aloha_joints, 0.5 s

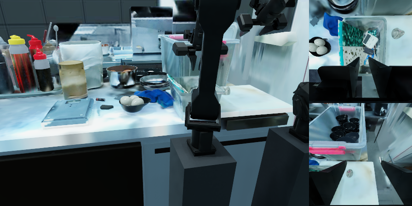R joints 0 70 74 -44 1 -1, 354 -173 281, 76 -1 -65, 0 -100 2, 86. L joints -19 77 71 -70 -5 -18, 256 96 172, 26 1 -97, 0 -100 -1, 22. Camera -449 378 335, 91 -16 -38, -17 -98 -1
[-0.333, 1.339, 1.244, -1.230, -0.089, -0.318, 0.25, 0.002, 1.225, 1.293, -0.770, 0.014, -0.017, 1.00]

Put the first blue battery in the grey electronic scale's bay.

[-0.438, 1.433, 1.191, -1.294, -0.015, -0.441, 0.26, 0.002, 1.225, 1.293, -0.770, 0.014, -0.017, 1.00]
